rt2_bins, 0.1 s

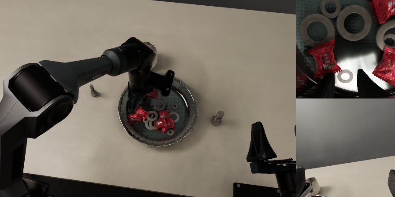R 180 -257 249, 98 20 4, 20 -93 -31, 100. L 325 49 15, -2 1 -100, -99 14 2, 27. Camera -13 -19 741, 42 6 -91, 13 -99 0

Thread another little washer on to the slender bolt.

0 128 128 128 128 128 128 0 128 128 128 128 128 128 225
